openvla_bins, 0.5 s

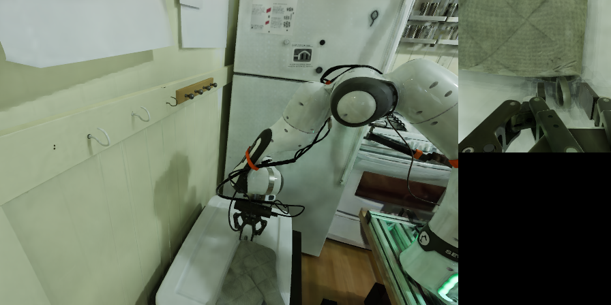R 70 350 904, -17 98 13, -95 -20 22, 42. Camera 871, 8 -89 -46

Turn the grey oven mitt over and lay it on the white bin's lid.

128 128 128 128 128 128 0
